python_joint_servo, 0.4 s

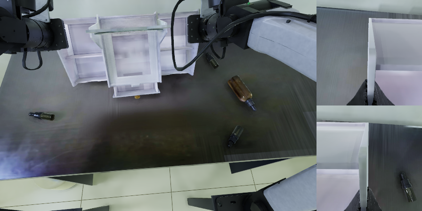R joints 16 101 80 -24 8 8, 480 -170 187, 72 5 -70, 6 -100 0, 4. L joints -10 96 77 -28 -9 -10, 459 226 190, 69 4 -73, 6 -100 0, 4. Camera 54 -1 567, 44 -8 -90, -8 -100 5
right.servo_j([0.278, 1.757, 1.398, -0.414, 0.143, 0.143])
right.gripper.move(0.004)
left.servo_j([-0.180, 1.670, 1.340, -0.490, -0.165, -0.183])
left.gripper.move(0.004)

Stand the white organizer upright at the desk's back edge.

right.servo_j([0.255, 2.018, 1.801, -0.764, 0.144, 0.199])
right.gripper.move(0.000)
left.servo_j([-0.134, 2.028, 1.847, -0.828, -0.069, -0.114])
left.gripper.move(0.000)
